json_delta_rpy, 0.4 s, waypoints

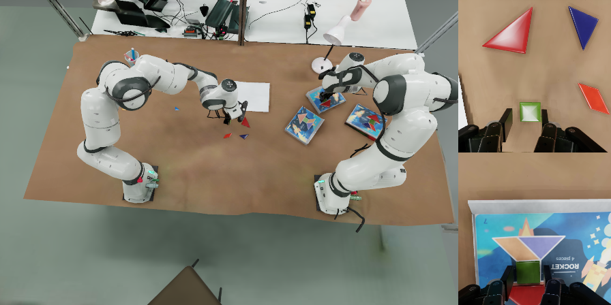R 539 -530 37, 0 0 -100, 52 -85 0, 39. L 365 57 31, 1 0 -100, -98 20 -1, 39. Camera -209 18 1172, 31 2 -95, 6 -100 0

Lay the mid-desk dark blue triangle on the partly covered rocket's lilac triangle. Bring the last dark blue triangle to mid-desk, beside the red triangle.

{"right": {"position": {"x": -0.9, "y": 1.3, "z": 19.2}, "rotation": {"roll": -0.1, "pitch": 0.0, "yaw": -0.1}}, "left": {"position": {"x": 11.8, "y": 63.1, "z": 28.2}, "rotation": {"roll": -0.4, "pitch": 0.6, "yaw": 12.9}, "grip": 0.44}}
